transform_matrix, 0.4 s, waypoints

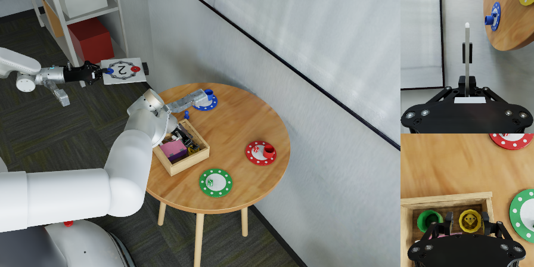R 571 -10 73, 55 -4 -84, -5 -100 2, 39. L 426 375 149, 96 -25 -9, -9 2 -100, 4. Camera 223 -614 911, 35 56 -75, 86 -51 2
right matrix: 0.836 -0.047 0.546 0.571 -0.029 -0.999 -0.042 -0.010 0.548 0.019 -0.836 0.073; gripper: 0.039
left matrix: -0.250 -0.092 0.964 0.426 -0.968 0.020 -0.249 0.375 0.003 -0.996 -0.094 0.149; gripper: 0.004

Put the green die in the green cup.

right matrix: 0.682 -0.485 0.548 0.551 -0.371 -0.875 -0.312 -0.101 0.631 0.010 -0.776 0.070; gripper: 0.042
left matrix: -0.250 -0.092 0.964 0.426 -0.968 0.020 -0.250 0.375 0.004 -0.996 -0.094 0.149; gripper: 0.000
